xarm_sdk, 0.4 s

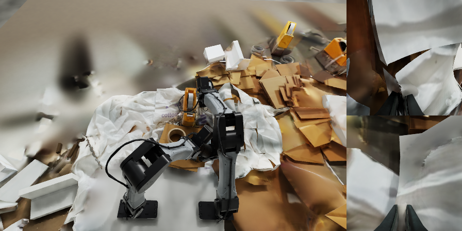R 554 -186 92, 49 -40 -78, -5 -90 43, 9. L 226 -188 92, 2 -73 -68, 0 -68 73, 9. Camera -93 41 916, 55 -1 -83, 2 -100 2
right.set_servo_cartesian([554.4, -185.7, 92.3, 151.1, -27.8, 11.0])
right.set_gripper_position(76)
left.set_servo_cartesian([225.5, -188.2, 91.9, 132.7, -0.5, 0.7])
left.set_gripper_position(74)

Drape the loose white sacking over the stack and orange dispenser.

right.set_servo_cartesian([554.3, -184.2, 99.8, 151.6, -28.4, 11.2])
right.set_gripper_position(0)
left.set_servo_cartesian([218.7, -184.2, 85.0, 133.3, 0.8, 0.3])
left.set_gripper_position(0)
